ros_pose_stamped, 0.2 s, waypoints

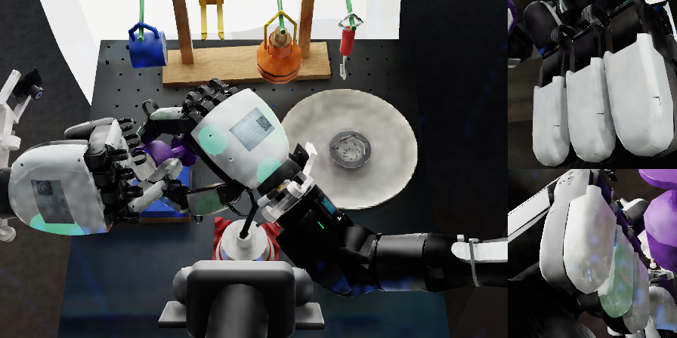R 372 113 208, 0 92 -39, -74 -26 -62, 43, tips 21 102 77, 25 36 85, 22 75 6, 41 72 -3, 58 70 -12. L 366 124 220, 34 -61 -72, -36 -79 49, 58, tips 25 -112 80, 29 -32 88, 13 -78 8, 31 -76 -3, 47 -74 -13. Camera 3 0 859, 48 1 -87, 0 -100 -1
right_pose: {position: {x: 0.3722, y: 0.1132, z: 0.2077}, orientation: {x: -0.763, y: 0.337, z: 0.223, w: 0.505}}
right_gripper: {position: 0.0428}
right_thumb: {thumb_x: 0.0206, thumb_y: 0.1020, thumb_z: 0.0772}
right_index: {index_x: 0.0250, index_y: 0.0360, index_z: 0.0851}
right_middle: {middle_x: 0.0220, middle_y: 0.0750, middle_z: 0.0062}
right_ring: {ring_x: 0.0408, ring_y: 0.0718, ring_z: -0.0034}
right_little: {little_x: 0.0582, little_y: 0.0702, little_z: -0.0123}
left_pose: {position: {x: 0.3662, y: 0.1242, z: 0.2202}, orientation: {x: 0.918, y: -0.125, z: 0.226, w: 0.300}}
left_gripper: {position: 0.0577}
left_thumb: {thumb_x: 0.0255, thumb_y: -0.1125, thumb_z: 0.0795}
left_index: {index_x: 0.0285, index_y: -0.0322, index_z: 0.0878}
left_middle: {middle_x: 0.0133, middle_y: -0.0783, middle_z: 0.0076}
left_ring: {ring_x: 0.0314, ring_y: -0.0759, ring_z: -0.0034}
left_little: {little_x: 0.0468, little_y: -0.0743, little_z: -0.0134}

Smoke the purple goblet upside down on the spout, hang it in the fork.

right_pose: {position: {x: 0.3723, y: 0.1130, z: 0.2083}, orientation: {x: -0.764, y: 0.337, z: 0.215, w: 0.506}}
right_gripper: {position: 0.0295}
right_thumb: {thumb_x: 0.0206, thumb_y: 0.1022, thumb_z: 0.0772}
right_middle: {middle_x: 0.0221, middle_y: 0.0750, middle_z: 0.0063}
left_pose: {position: {x: 0.3642, y: 0.1342, z: 0.2302}, orientation: {x: 0.921, y: -0.121, z: 0.230, w: 0.290}}
left_gripper: {position: 0.0645}
left_thumb: {thumb_x: 0.0256, thumb_y: -0.1120, thumb_z: 0.0795}
left_index: {index_x: 0.0286, index_y: -0.0327, index_z: 0.0877}
left_middle: {middle_x: 0.0133, middle_y: -0.0783, middle_z: 0.0077}
left_little: {little_x: 0.0468, little_y: -0.0743, little_z: -0.0135}
